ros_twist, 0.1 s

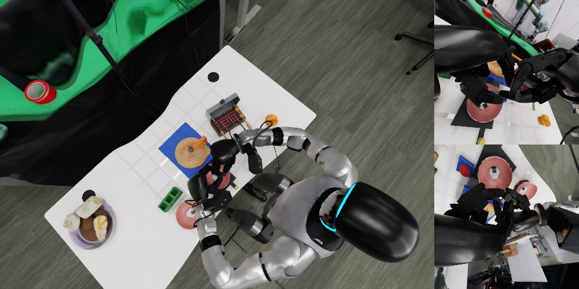R 280 56 206, -30 50 -81, 41 84 36, 12, tips -8 78 126, 2 100 124, -44 51 62. L 294 66 186, -24 -80 -55, -82 47 -32, 31, tips -15 -67 126, -14 -107 125, -52 -48 59. Camera 248 129 950, 15 -19 -97, -80 -61 0

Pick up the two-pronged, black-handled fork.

right_twist: {linear: {x: 0.002, y: -0.002, z: -0.004}, angular: {x: 0.00, y: 0.00, z: 0.00}}
right_gripper: {position: 0.000}
right_thumb: {thumb_x: 0.000, thumb_y: 0.000, thumb_z: 0.000}
right_index: {index_x: 0.000, index_y: 0.000, index_z: 0.000}
right_middle: {middle_x: 0.000, middle_y: 0.000, middle_z: 0.000}
left_twist: {linear: {x: -0.007, y: 0.006, z: -0.007}, angular: {x: 0.01, y: 0.05, z: -0.01}}
left_gripper: {position: 0.000}
left_thumb: {thumb_x: 0.007, thumb_y: -0.053, thumb_z: -0.013}
left_index: {index_x: 0.014, index_y: 0.044, index_z: -0.012}
left_middle: {middle_x: 0.000, middle_y: 0.000, middle_z: 0.000}
